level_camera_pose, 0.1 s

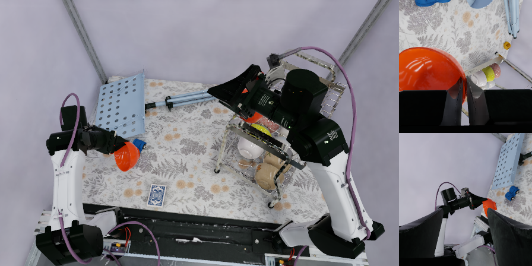R 61 441 382, -71 15 69, 45 85 28, 70. L -250 719 401, 28 80 54, 28 -60 75, 5. Camera 954, 2 85 52, 100 -2 0
R515610346429515569545585528070 L437680350528580554528440575005

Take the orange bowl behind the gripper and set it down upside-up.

R533614346429511569560561552070 L428690352500594535536467588000
